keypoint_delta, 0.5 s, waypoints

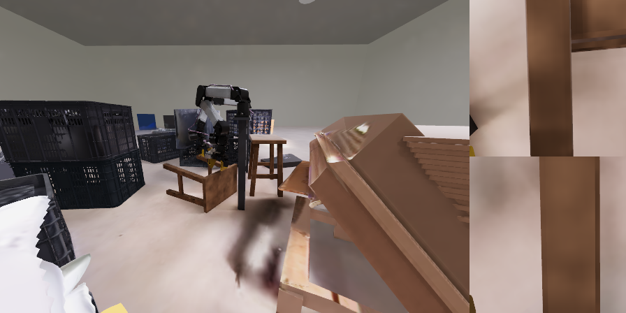R -226 296 1170, 25 95 -17, -62 3 -78, 76. L -109 296 847, -23 93 -29, -82 -2 58, 75. Camera 545, 0 26 97, 100 0 0

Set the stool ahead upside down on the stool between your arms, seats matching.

R512560494493503493500499499 L487557485494499499503500496
